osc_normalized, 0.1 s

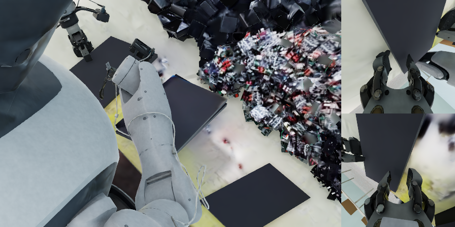R 316 207 28, 12 51 -85, 32 -83 -45, 44. L 303 367 24, -10 -54 -84, -23 -80 55, 39. Camera 37 -287 987, 30 30 -91, 71 -70 0

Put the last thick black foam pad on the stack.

[0.000, 0.023, 0.008, 0.000, 0.000, 0.000, 0.27, -0.001, -0.019, 0.006, 0.000, 0.000, 0.000, 0.36]
